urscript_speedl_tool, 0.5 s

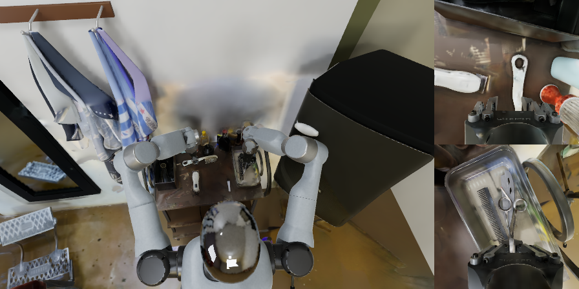R 165 1226 687, -2 100 -5, 94 0 -33, 9. L -123 1223 737, 6 98 17, -29 -15 94, 45. Camera 1277, 0 82 57, 100 0 0

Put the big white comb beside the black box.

speedl(in_tool([-0.001, 0.000, -0.041, 0.00, 0.00, 0.00]), a=5) # right
rq_move(255) # right
speedl(in_tool([-0.001, 0.016, 0.032, 0.14, 0.01, 0.10]), a=5) # left
rq_move(141) # left
